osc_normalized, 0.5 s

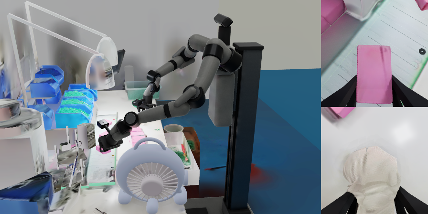R 376 -216 11, 19 19 -96, 73 -69 1, 45. L 585 194 24, 38 -53 -76, -81 -59 0, 41. Camera 479 1801 815, -9 -93 -34, -100 10 0

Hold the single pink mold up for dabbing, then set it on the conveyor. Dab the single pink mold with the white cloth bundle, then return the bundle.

[0.001, 0.001, 0.002, 0.000, 0.000, 0.000, 0.09, 0.000, 0.002, 0.003, 0.000, 0.000, 0.000, 0.41]
